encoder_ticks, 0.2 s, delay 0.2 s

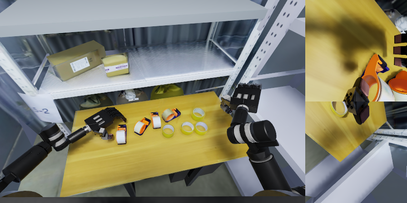R joints 124 -77 -114 -97 -47 67 34, 626 -480 310, 78 17 -61, 17 -98 -6, 117, tips -38 84 167, 69 210 227, 66 238 202, 64 257 170. L joints 44 69 144 42 17 32 124, 620 253 67, -18 -86 -48, -95 2 32, 105, tips -32 -93 162, 27 -206 205, 21 -231 180, 19 -248 148. Torso joints 25. Base. Camera 113 -3 932, 67 -1 -75, 0 -100 1
3454,1174,755,945,1514,2807,2430,117,-38,84,167,69,210,227,66,238,202,64,257,170,2546,2828,3684,2521,2237,2417,3458,105,-32,-93,162,27,-206,205,21,-231,180,19,-248,148,25,0,0,2048

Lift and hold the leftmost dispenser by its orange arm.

3454,1174,755,945,1514,2807,2430,117,-37,84,167,69,210,227,66,238,202,64,257,170,2546,2862,3668,2432,2229,2474,3498,105,-32,-93,162,27,-206,205,21,-231,180,19,-248,148,25,0,0,2048
